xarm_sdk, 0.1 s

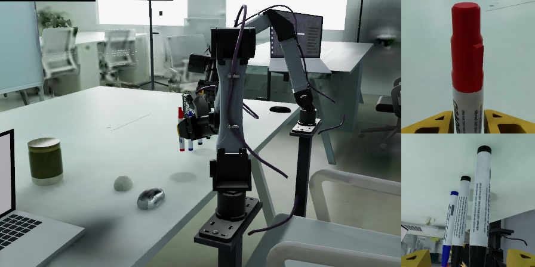R 314 -176 115, -15 70 -70, -95 -31 -11, 45. L 271 108 106, 93 -24 -28, -27 -96 -7, 15. Camera -296 1189 468, 41 -87 -29, -91 -42 0
right.set_servo_cartesian([313.9, -176.2, 115.4, -171.4, 44.6, -66.0])
right.set_gripper_position(409)
left.set_servo_cartesian([270.6, 108.0, 106.4, -166.5, -73.1, -28.7])
left.set_gripper_position(136)

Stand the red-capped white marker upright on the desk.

right.set_servo_cartesian([313.9, -176.2, 115.4, -171.3, 44.6, -66.0])
right.set_gripper_position(407)
left.set_servo_cartesian([288.4, 77.2, 129.3, -201.8, -81.7, 6.3])
left.set_gripper_position(0)
